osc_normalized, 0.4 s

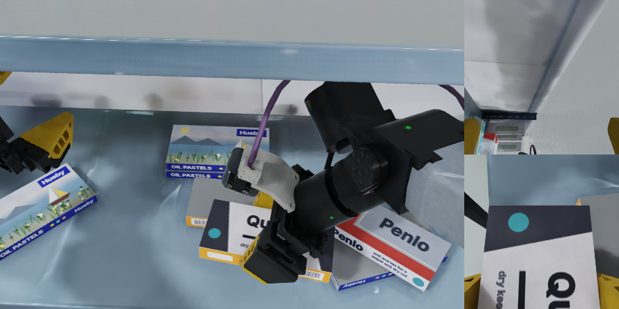R 221 -21 82, 9 66 -75, 99 -16 -3, 72. L 306 223 225, 84 -52 13, -3 21 98, 92. Camera -112 -11 558, 70 4 -72, 5 -100 0

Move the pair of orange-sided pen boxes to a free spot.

[-0.059, 0.368, -0.009, 0.018, -0.028, -0.023, 0.33, 0.000, 0.000, 0.000, 0.000, 0.000, 0.000, -1.00]
